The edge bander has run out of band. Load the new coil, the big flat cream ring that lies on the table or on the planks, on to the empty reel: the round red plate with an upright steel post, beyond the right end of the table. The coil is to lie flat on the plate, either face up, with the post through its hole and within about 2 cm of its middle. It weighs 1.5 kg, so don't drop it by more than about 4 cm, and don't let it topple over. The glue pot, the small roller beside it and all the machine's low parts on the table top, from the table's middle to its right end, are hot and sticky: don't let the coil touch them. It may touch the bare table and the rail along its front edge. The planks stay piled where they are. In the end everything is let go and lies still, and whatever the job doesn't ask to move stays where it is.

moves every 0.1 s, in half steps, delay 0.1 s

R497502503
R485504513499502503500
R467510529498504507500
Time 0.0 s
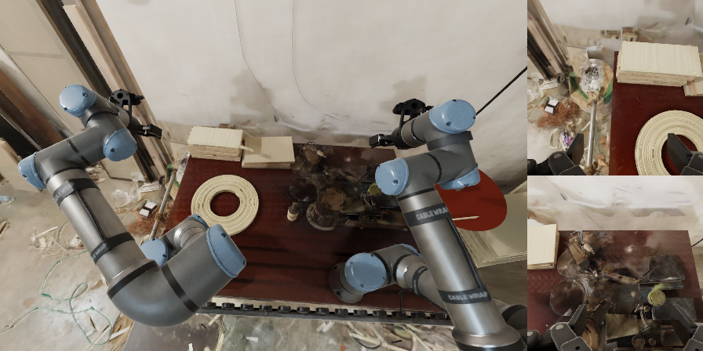C556 R608653388504587549600500492087 L396656403506589546600496495088

R444516547497508511500
R418522566497510516500
R389530581494514521500
R360540594493518523500
R333552601489520526500
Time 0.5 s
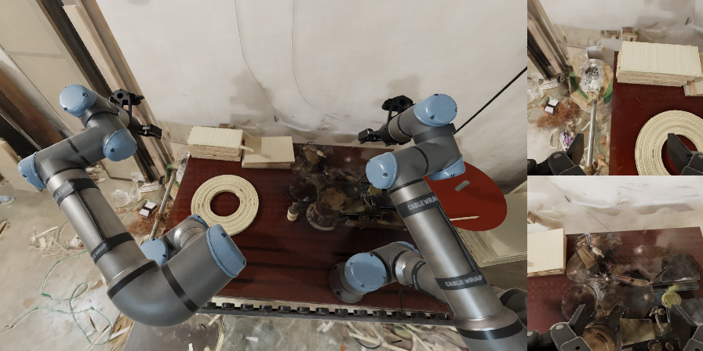C556 R597656397500588547599507487087 L396656403506589546600496495088

R304564604488524527500
R278576599486526529500
R322560573488520523500
R302570564486522523500
R284580553484524524500
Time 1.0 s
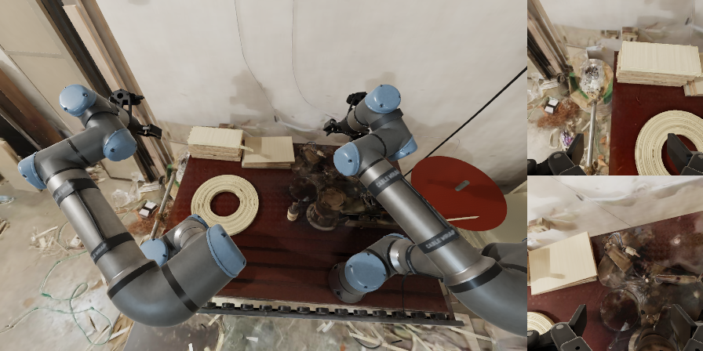C556 R569666411493591542595519475087 L396656403506589546600496495088

R250598545483528524500
R296580533485522519500
R278592520483524520500
R262604502483526518500
R308584497486520515500
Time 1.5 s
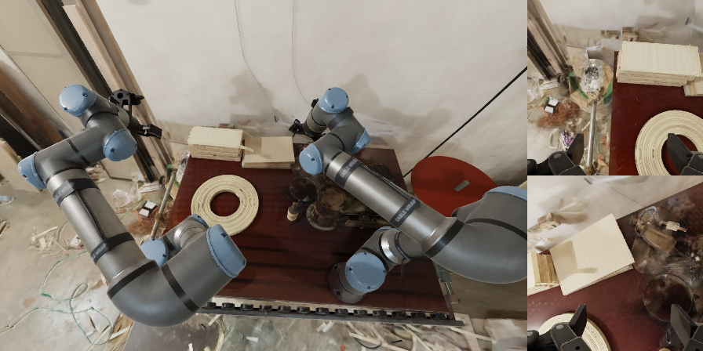C556 R536679417488593535588526461087 L396656403506589546600496495088

R287600481484524516500
R273612464481526514500
R318590467485522511500
R302604451485524511500
R295614434485524511500
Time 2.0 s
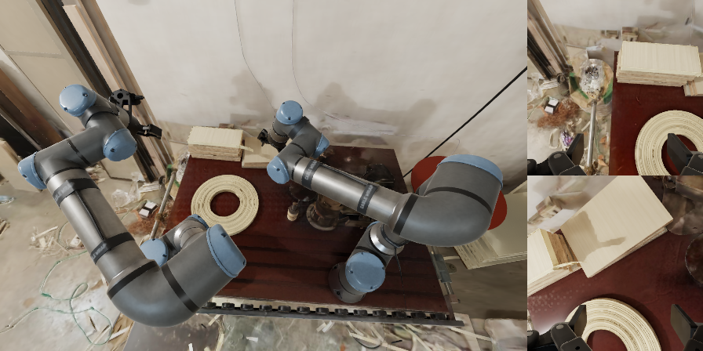C556 R505694413485595529581529448087 L396656403506589546600496495088

R283628415482528510500
R329602428486522509500
R331606417485522507500
R342606409485522507500
R344610402487522506500
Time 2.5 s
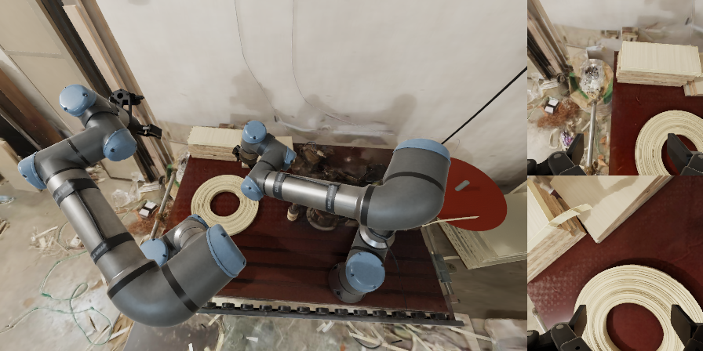C556 R477710402484596523572527436087 L396656403506589546600496495088

R353608399487520504500
R372596406489518504500
R397580419490516503500
R426560439492512502500
R454538460496508501500
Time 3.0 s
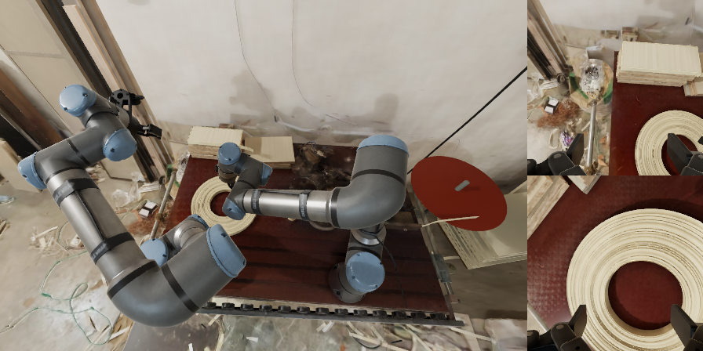C556 R458725389484597519565525428087 L396656403506589546600496495088

R474522477
R486512488
R492506494
R495502497
hold
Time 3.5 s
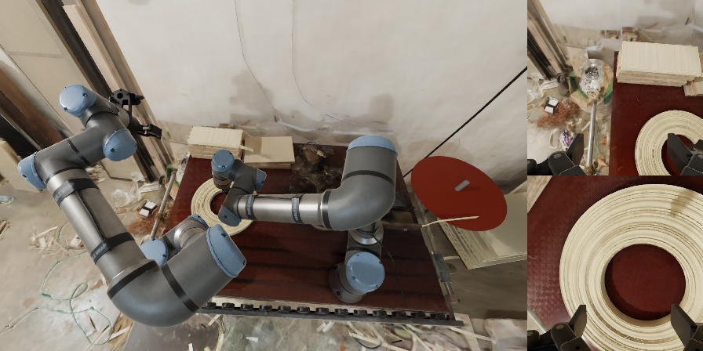C556 R455727386484597519563524427087 L396656403506589546600496495088

hold
hold
hold
hold
R502512499500500500460
R503524497500500500460
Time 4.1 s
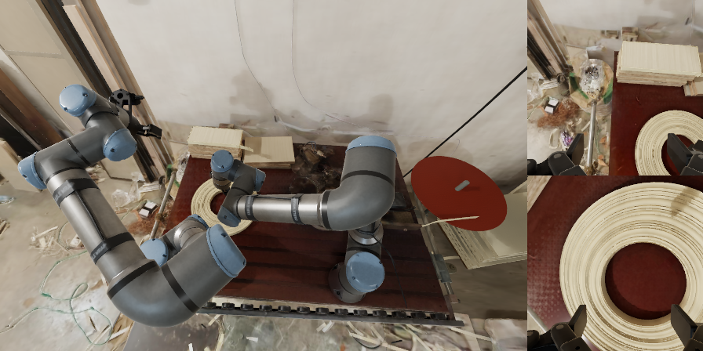C556 R454727386484597519563524427087 L396656403506589546600496495088

R503536495500500500460
R505544494
R504542492500500500460
R504544492500500500460
R503544491500500500460
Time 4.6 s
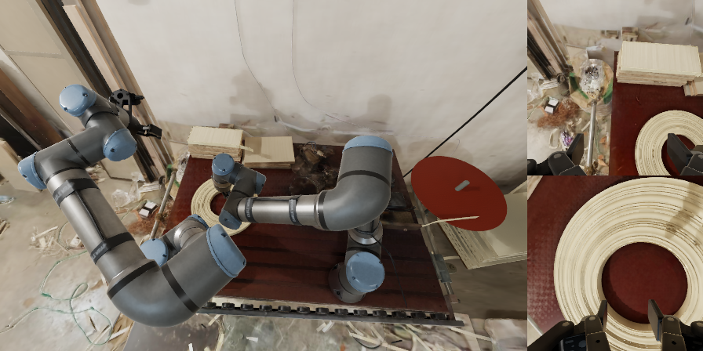C556 R454732385484597519563525427047 L396656403506589546600496495088

R505546488500500500460
R505548488499500498463
R505542488499500498476
R504542486499500498490
R506542486500500500493
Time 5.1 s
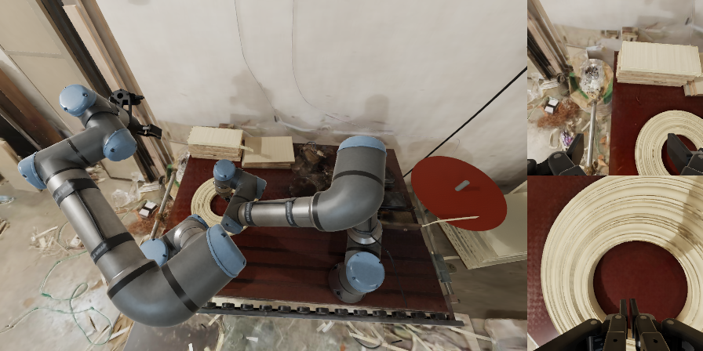C556 R455739384484597519563524427002 L396656403506589546600496495088

R507544483
R507546481
R507542483
R508540479
R509538476
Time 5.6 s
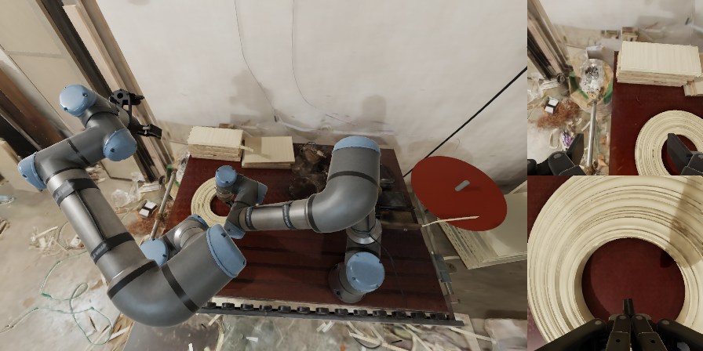C556 R455744381484597519563525427000 L396656403506589546600496495088

R510538472
R511538469
R511534474
R511528469
R512524465
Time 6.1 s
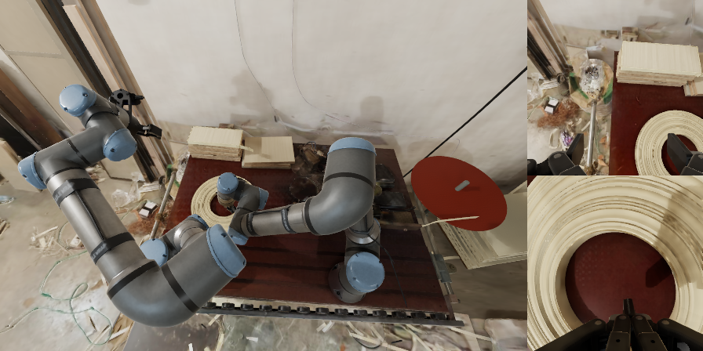C556 R457750377484597519563525427000 L396656403506589546600496495088

R515520460
R516518457
R513512462
R513508462
R515504460
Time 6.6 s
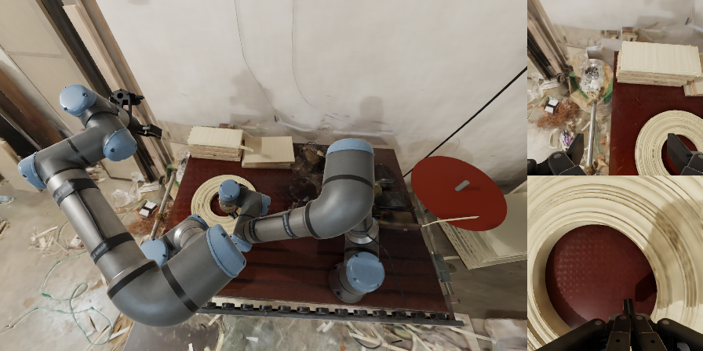C556 R459753371484597519563525427000 L396656403506589546600496495088

R516502457
R513500462
R515500460
R515500460
R515500455
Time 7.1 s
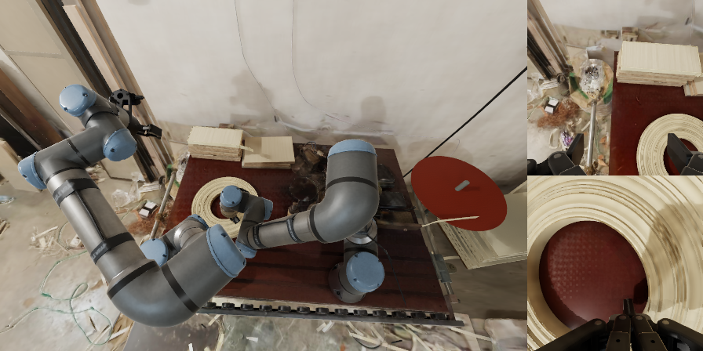C556 R461753366484597519563525427000 L396656403506589546600496495088

R517500453
R517500453
R516500457
R516500457
R516500457
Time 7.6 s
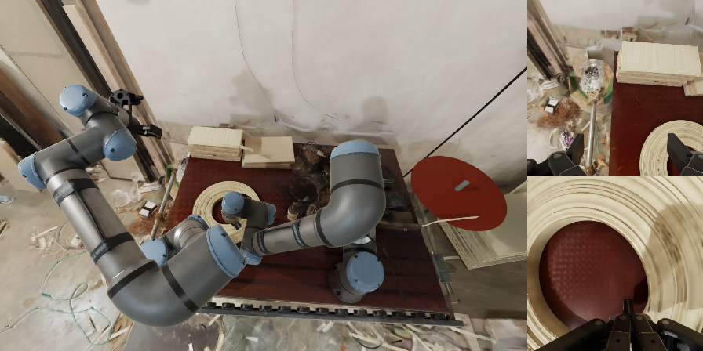C556 R462753360484597519563525427000 L396656403506589546600496495088

R515500455
R517500453
R517500453
R519500452
R519500452
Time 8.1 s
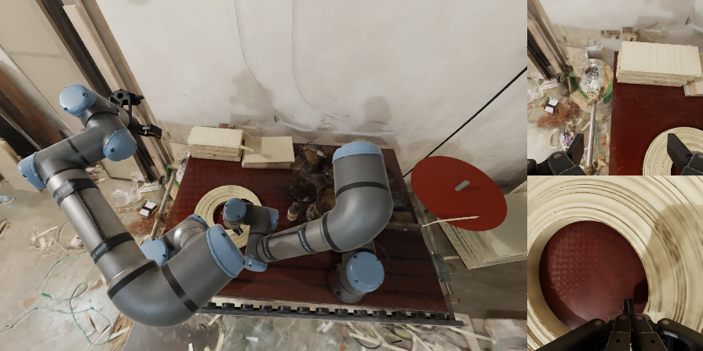C556 R465753353484597519563525427000 L396656403506589546600496495088

R515500460
R515500460498502501500
R515500460
R515500455
R517500453
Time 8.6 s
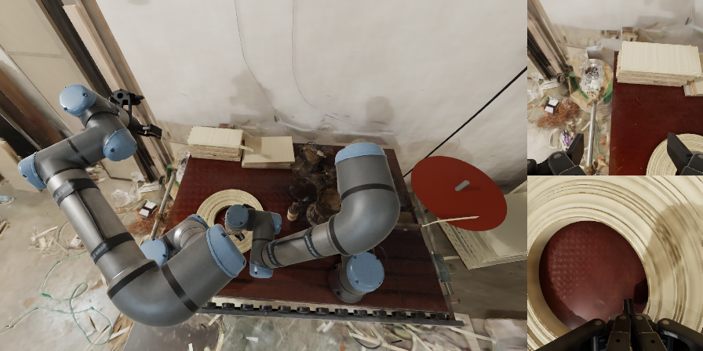C556 R467753346484597519563525426000 L396656403506589546600496495088

R518500450
R518500450
R519500452
R517500455
R517500455500502500500
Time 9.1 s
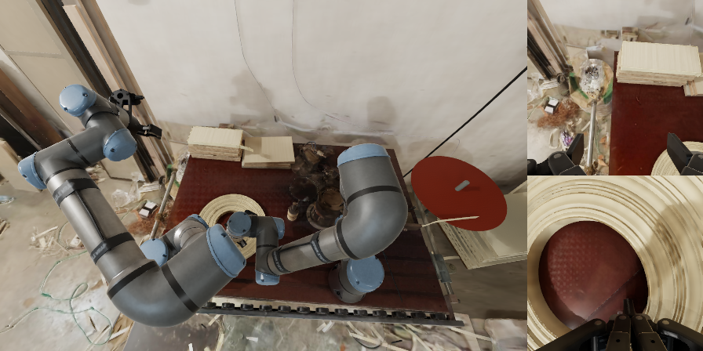C556 R469753339484597518563525426000 L396656403506589546600496495088

R517500455500504500500
R517500453500506500500
R519500452500506500500
R519500452500508500500
R519500452502508499500
